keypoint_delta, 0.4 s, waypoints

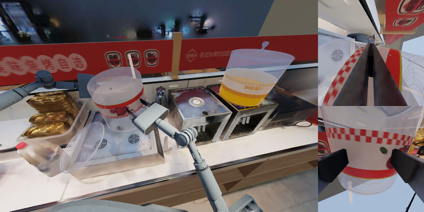R -132 358 460, -71 2 70, -69 20 -70, 85. L -351 362 676, 84 31 45, 28 -95 15, 0. Base. Head 9 38. Camera 756, -1 62 79, 100 1 0

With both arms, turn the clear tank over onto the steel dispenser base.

R512481496495495495503505503 L511486496502496500502496501 B500500500
